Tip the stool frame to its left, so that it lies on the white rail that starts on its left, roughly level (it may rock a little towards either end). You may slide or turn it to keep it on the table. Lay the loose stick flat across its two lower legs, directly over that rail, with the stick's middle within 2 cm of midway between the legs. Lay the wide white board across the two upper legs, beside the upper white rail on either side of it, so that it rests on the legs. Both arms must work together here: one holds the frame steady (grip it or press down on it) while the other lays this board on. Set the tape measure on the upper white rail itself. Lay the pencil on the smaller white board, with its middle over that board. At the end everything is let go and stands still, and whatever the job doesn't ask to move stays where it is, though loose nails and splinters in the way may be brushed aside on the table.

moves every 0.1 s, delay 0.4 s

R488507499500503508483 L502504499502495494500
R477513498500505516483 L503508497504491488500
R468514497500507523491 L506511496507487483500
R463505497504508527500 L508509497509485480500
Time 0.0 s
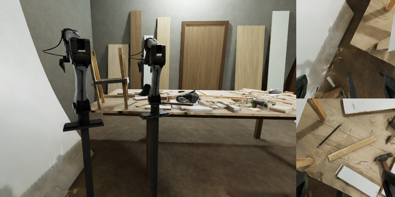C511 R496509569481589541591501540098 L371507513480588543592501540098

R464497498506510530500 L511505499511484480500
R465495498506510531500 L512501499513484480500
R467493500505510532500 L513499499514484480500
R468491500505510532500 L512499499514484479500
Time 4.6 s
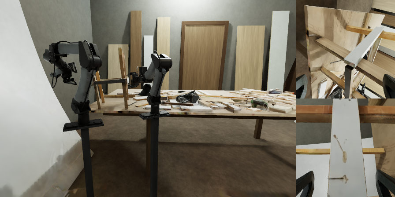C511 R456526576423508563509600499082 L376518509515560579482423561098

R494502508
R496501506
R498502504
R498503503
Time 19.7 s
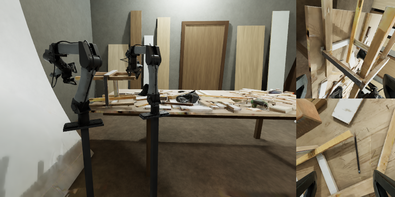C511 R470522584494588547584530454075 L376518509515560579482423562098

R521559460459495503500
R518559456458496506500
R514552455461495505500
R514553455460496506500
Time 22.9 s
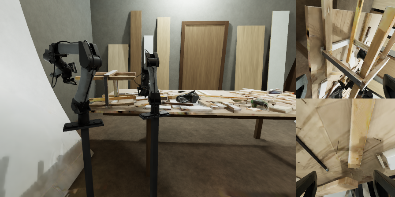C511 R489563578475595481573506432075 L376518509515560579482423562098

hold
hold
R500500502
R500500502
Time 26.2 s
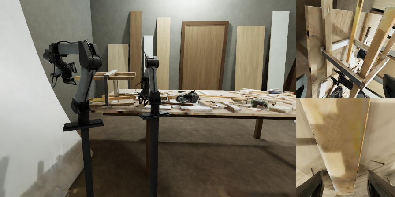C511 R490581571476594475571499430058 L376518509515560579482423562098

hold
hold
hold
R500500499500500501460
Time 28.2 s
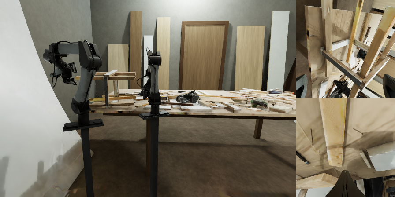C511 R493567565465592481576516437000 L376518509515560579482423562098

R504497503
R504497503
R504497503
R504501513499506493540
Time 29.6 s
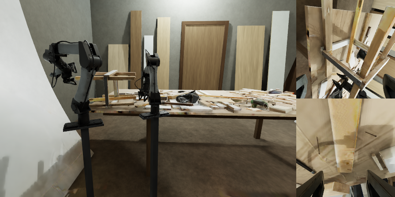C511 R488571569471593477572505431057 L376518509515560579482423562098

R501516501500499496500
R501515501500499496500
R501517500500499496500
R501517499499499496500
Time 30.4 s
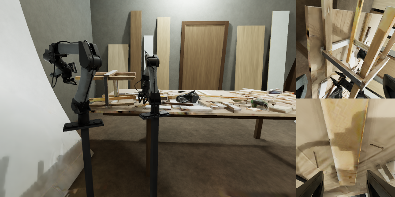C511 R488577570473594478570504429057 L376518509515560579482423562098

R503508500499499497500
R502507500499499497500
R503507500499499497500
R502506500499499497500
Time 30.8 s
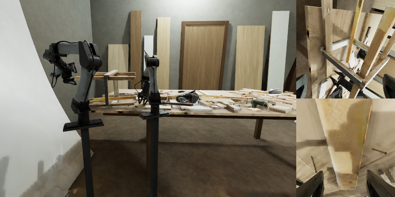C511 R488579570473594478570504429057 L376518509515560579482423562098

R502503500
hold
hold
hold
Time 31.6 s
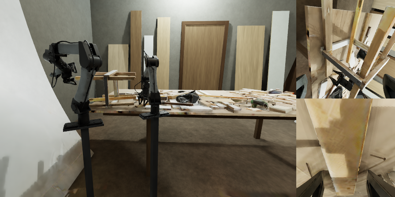C511 R488581569476594477571501429057 L376518509515560579482423562098

R499499501500500500461
R499499501501500500471
R500499501501500500471
R500499501500500500471
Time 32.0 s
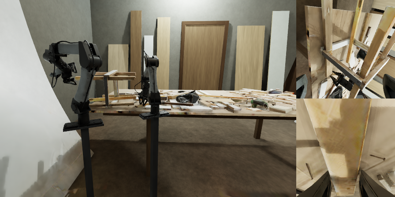C511 R488581569476594477571501429034 L376518509515560579482423562098

R500485500501500501490
R501470499502499501490
R505456491506495505490
R509445482510491509490
R505446475513487512490
R500457469512484514490
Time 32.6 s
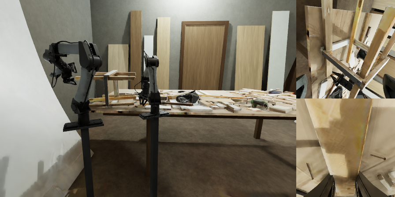C511 R488581570476594477570501429029 L376518509515560579482423562098

R487472468510481516490
R479479472509479517490
R470481478510479518490
R463482482511478519490
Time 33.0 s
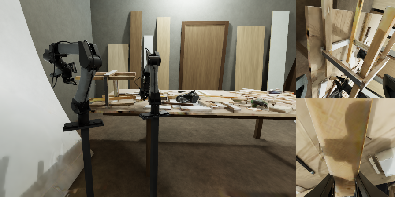C511 R490568568473595487575512435029 L376518509515560579482423562098

R457483485512478520490
R455484490512478521490
R452485495512478522490
R449485497512478523490
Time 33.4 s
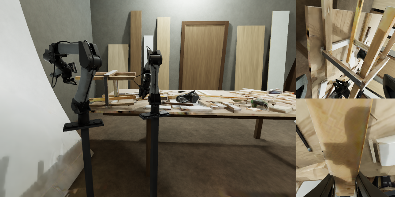C511 R486563561464593488583525450029 L376518509515560579482423562098

R447487498510479523490
R445490500508479523490
R457492502505484519490
R456492507505485519490
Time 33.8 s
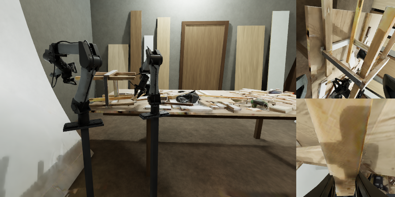C511 R474561557454588485587540470029 L376518509515560579482423562098

R455489511506486520490
R453489511505486520490
R457491511504487519490
R463491512504489517490
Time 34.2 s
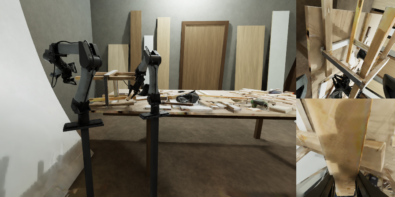C511 R462562555447582478585552487029 L376518509515560579482423562098

R469491511504491516490
R473491509503492514490
R476490508503493513490
R478490507503494513490
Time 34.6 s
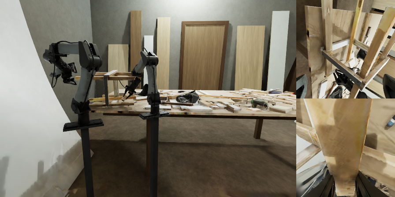C511 R451563557442576472580560496029 L376518509515560579482423562098

R480490506503495512490
R481490506502495512490
R481490507502495512490
R482490506502495512490
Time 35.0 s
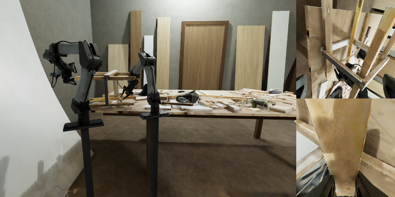C511 R445564559440573469577564501029 L376518509515560579482423562098

R485489504502495511490
R487488503503496510490
R489488503503497510490
R490488502502497509490
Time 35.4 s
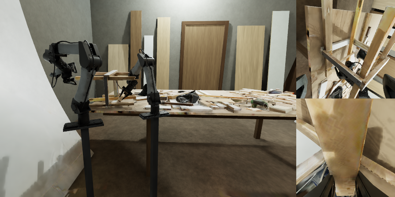C511 R442565560438572467575566502029 L376518509515560579482423562098

R491488502502497509490
R491488502502497509490
R492490502502498508490
R494492502501498506490
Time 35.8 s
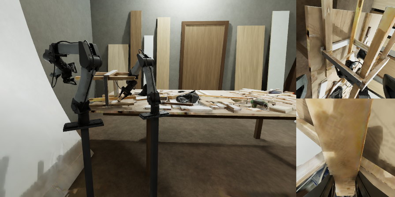C511 R441565561438571466574567503029 L376518509515560579482423562098

R496495501501499504490
R498497501
hold
hold
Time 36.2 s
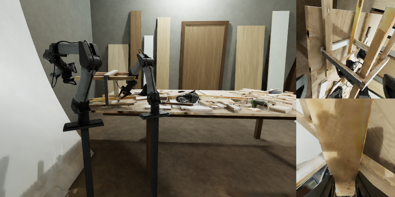C511 R440564561436568466572570505029 L376518509515560579482423562098

hold
hold
hold
hold
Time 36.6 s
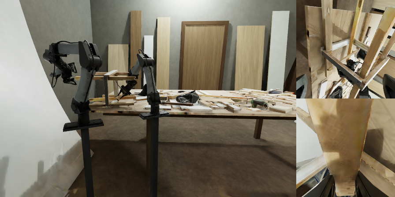C511 R439562561433566466569573506029 L376518509515560579482423562098

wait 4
R487504502
R473508505500499500490
R466510508500498499490
R464510512
R478505515
R489502517
R496501516
R497503515500503499490
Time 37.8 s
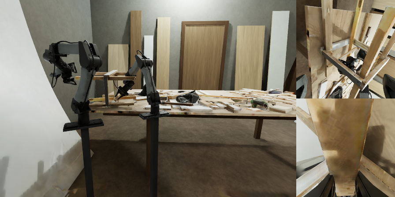C511 R432565561434566463568573508029 L376518509515560579482423562098

R494504511500506498490
R489505509500509498490
R485505509501511498490
R485505510502513498490
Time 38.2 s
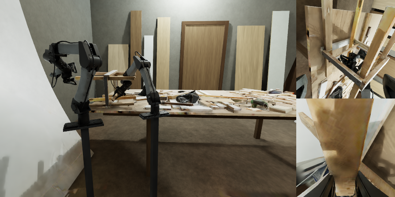C511 R427565565433565464567574509029 L376518509515560579482423562098

R488504510502512498490
R491502509503510498490
R491499507504509499490
R493499506504507499490
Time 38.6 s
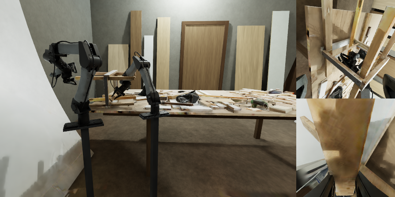C511 R424566565432565466568573504029 L376518509515560579482423562098

R495498504505506500490
R498499501504505499490
R500499501504504499490
R500497501503503498490
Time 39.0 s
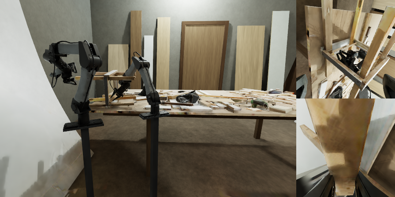C511 R421569566430565470569573498029 L376518509515560579482423562098

R501497501502503498490
R501497501502503498490
R501497501502503498490
R501497500502503498490
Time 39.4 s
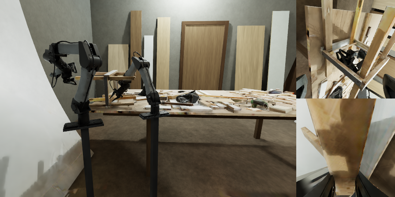C511 R420570566429565473568574498029 L376518509515560579482423562098

R501497501502502498490
R501497501502502498490
R501497501
R501497501
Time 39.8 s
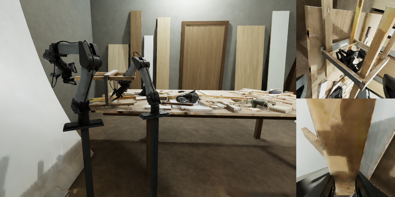C511 R420570566429565473568573498029 L376518509515560579482423562098

R500497501
R499498500
R499498500
R499498500
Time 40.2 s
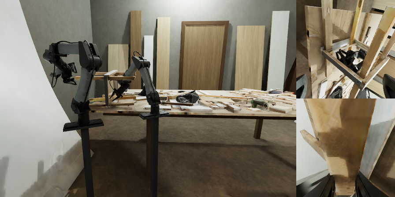C511 R420569566430567476570572497029 L376518509515560579482423562098

R499498501
R499498500
R499498500
R499498501
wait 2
R504498500501499501540
R508497499501499501540
R516496497500499501539
R523498495499500500509
R535500494498501497500
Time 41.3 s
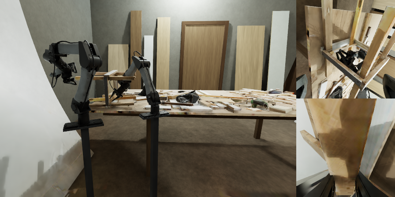C511 R420569566430567476570572497032 L376518509515560579482423562098

R544500492498501495500
R536501491497501495500
R530501495500503489500
R525503499502506483500
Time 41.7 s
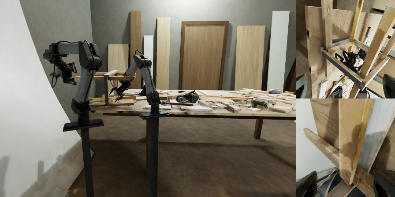C511 R423566566429567478568573501074 L376518509515560579482423562098

R528504503504510478500
R530500506506512475500
R532498509505516475500
R534496512505518475500
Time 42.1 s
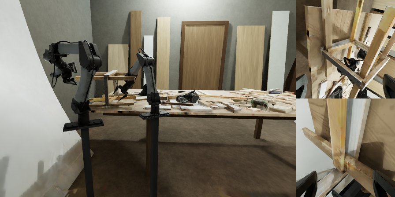C511 R433563566431570482571570501074 L376518509515560579482423562098

R537497513504520475500
R538499512502521475500
R530502508501517480500
R529503506499516481500
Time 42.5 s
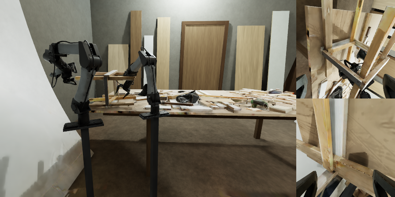C511 R440560568444583495583556499074 L376518509515560579482423562098

R527503505499516482500
R525501506499515483500
R524503504498515482500
R522505503498513482500
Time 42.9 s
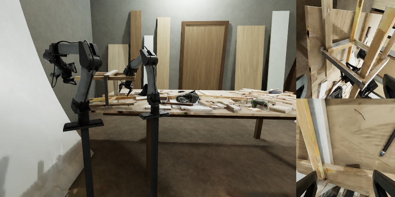C511 R447558571458591506590542490074 L376518509515560579482423562098

R521508502497513482500
R520512501496512482500
R520517501494512479500
R519522501492512476500
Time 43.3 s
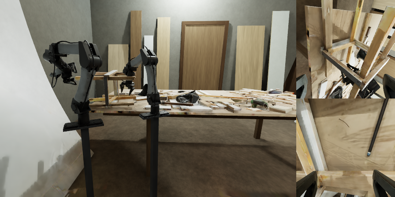C511 R452556573472595513593530479074 L376518509515560579482423562098

R518524500492510476500
R518522498493508481500
R518518496494506485500
R515515497495505489500
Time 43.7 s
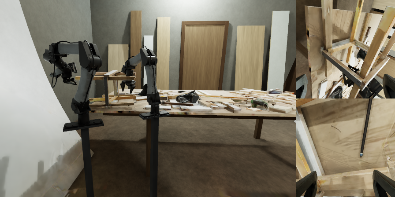C511 R455553575483597515594521471074 L376518509515560579482423562098

R512514498495504490500
R511515499496504491500
R510515499496503491500
R509515498496503492500
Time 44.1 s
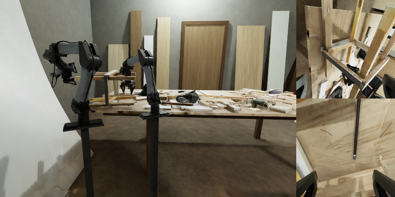C511 R457555575494599513594510466074 L376518509515560579482423562098

R506509498497502495500
R503503499
hold
hold
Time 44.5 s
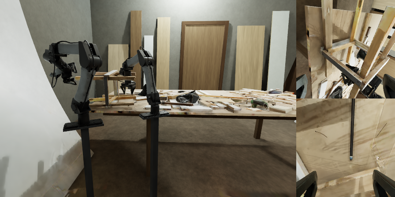C511 R458558575500599511593504464074 L376518509515560579482423562098

hold
hold
R502514504500500500466
R505528508500500500466
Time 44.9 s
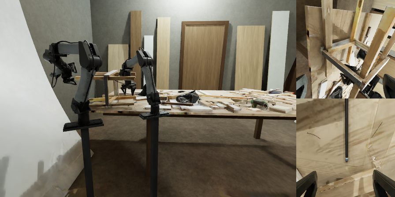C511 R460559574503599510593500463074 L376518509515560579482423562098

R506530508500500500481
R507536510
R506534513
R505533514502499502500
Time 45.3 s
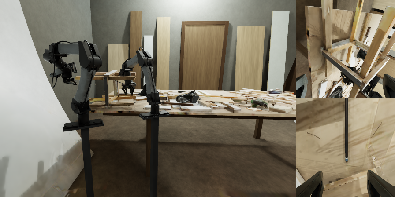C511 R460560574503599509593500463050 L376518509515560579482423562098

R503525511502499502500
R502521510502498502500
R501519508502498502500
R502521506
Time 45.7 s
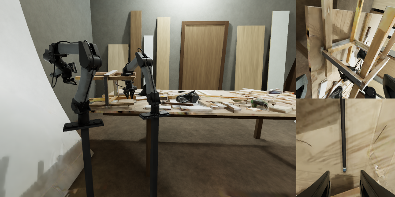C511 R461568575505600508592498462040 L376518509515560579482423562098

R503521505
R503519504
R502517504
R502517504
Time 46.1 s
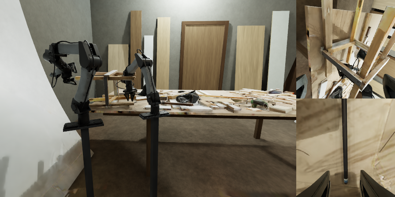C511 R462574577504600509592500462040 L376518509515560579482423562098

R502517503
R503515503
R504512502
R503509502
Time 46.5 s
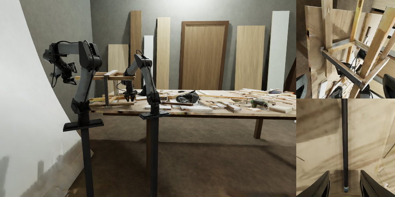C511 R462577578504600509592500462040 L376518509515560579482423562098

R503509501
R504509501
R504509500
R503507500
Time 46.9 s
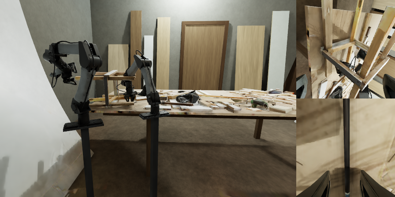C511 R462579578504599509592500462040 L376518509515560579482423562098

R501504501
hold
hold
hold
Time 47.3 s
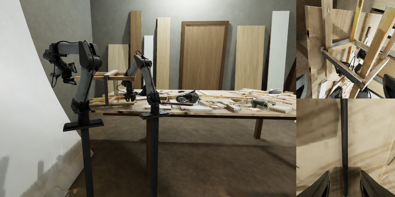C511 R463581578504599509593500462040 L376518509515560579482423562098

hold
hold
R499500499499500500460
R499500499499500500460
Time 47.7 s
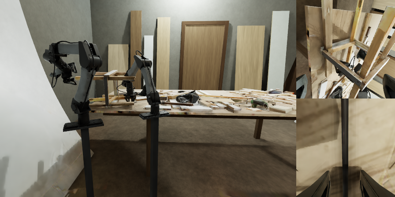C511 R463582579503599510593501463040 L376518509515560579482423562098

R499500499500500500483
R499499499500500501495
R499499499500501501495
R499499499500500501495
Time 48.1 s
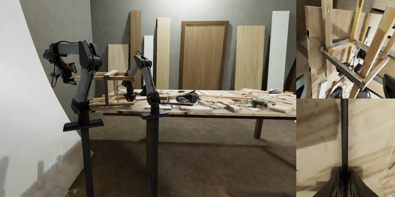C511 R463582579503599510593500463011 L376518509515560579482423562098

R506494494
R513489489
R518480485
R520471484
R520457488501505501495
